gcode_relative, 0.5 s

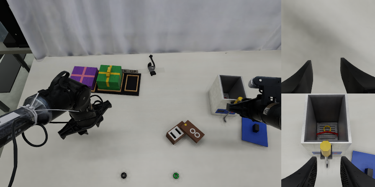R 375 -295 163, 63 -4 -77, -6 -100 0, 29. L 308 190 103, 4 5 -100, 68 -74 -1, 31. Camera 75 18 655, 56 3 -83, 5 -100 0

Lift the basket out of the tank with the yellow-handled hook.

T1 G91 G1 X0.3 Y-0.4 Z-0.9 A0.0 B0.0 C0.0 S30.1
T2 G91 G1 X0.0 Y0.0 Z0.0 A0.0 B0.0 C0.0 S30.9
